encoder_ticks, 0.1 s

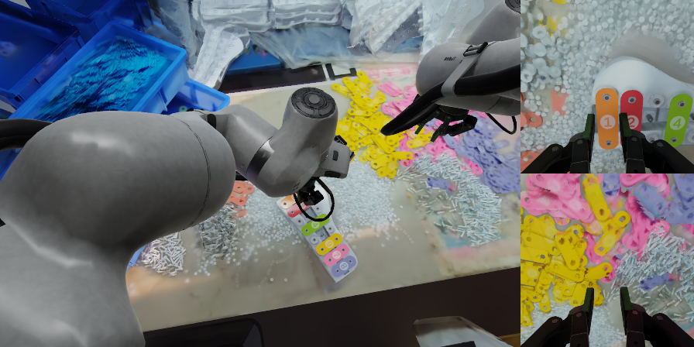R joints -3 16 -15 -125 6 141 22, 533 -473 111, 0 0 -100, -66 -75 0, 35. L joints -28 34 -17 -108 12 141 14, 449 -138 46, -2 -2 -100, -90 -44 3, 32. Camera 154 -2 790, 44 -7 -90, -16 -99 0
2018,2230,1878,623,2117,3648,2293,35,1725,2435,1859,814,2184,3647,2210,32

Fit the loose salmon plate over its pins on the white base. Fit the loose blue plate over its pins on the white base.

2047,2217,1885,609,2108,3651,2337,35,1747,2379,1851,795,2167,3609,2234,36
